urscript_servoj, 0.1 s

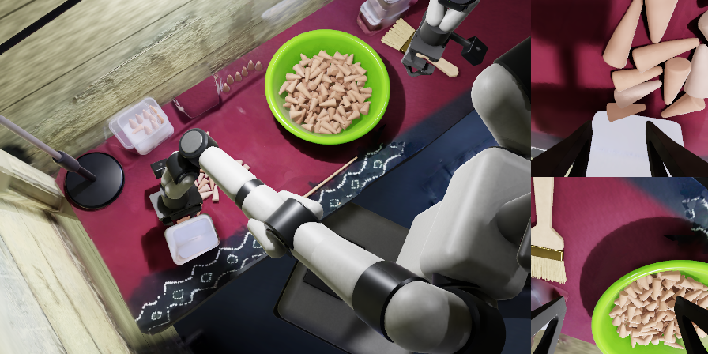R joints -44 119 -69 -132 -89 -48 -6, 166 -391 199, -1 -1 -100, 1 100 -1, 89. L joints -34 -20 -9 -33 -79 74 -66, 501 143 34, -13 28 -95, -61 -78 -15, 44. Camera 241 249 1168, 11 -24 -96, -90 -44 1
servoj([-0.7663, 2.0695, -1.1970, -2.3007, -1.5601, -0.8407, -0.1042]) # right
rq_move(2) # right
servoj([-0.5979, -0.3462, -0.1530, -0.5728, -1.3739, 1.2920, -1.1475]) # left
rq_move(130) # left

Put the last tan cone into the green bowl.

servoj([-0.5546, -0.3735, -0.0692, -0.6011, -1.4925, 1.2578, -1.1737]) # left
